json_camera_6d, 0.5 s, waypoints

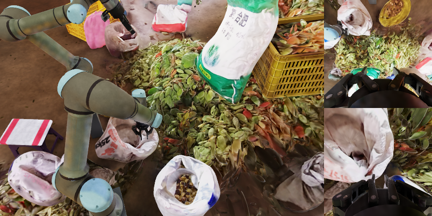R -111 185 1307, 7 85 52, 100 -9 1, 34. L -174 -451 1190, 45 42 79, -36 -72 60, 88. Camera 1368, 1 -65 -76
{"right": {"position": [-0.111, 0.185, 1.307], "rotation": [-0.053, -0.513, 0.857, 0.996, -0.085, 0.011], "gripper": 0.034}, "left": {"position": [-0.174, -0.451, 1.190], "rotation": [-0.817, 0.550, 0.172, -0.359, -0.719, 0.595], "gripper": 0.088}}

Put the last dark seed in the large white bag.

{"right": {"position": [-0.184, 0.212, 1.374], "rotation": [-0.407, -0.404, 0.819, 0.902, -0.321, 0.290], "gripper": 0.034}, "left": {"position": [-0.174, -0.451, 1.190], "rotation": [-0.817, 0.550, 0.172, -0.359, -0.719, 0.595], "gripper": 0.088}}
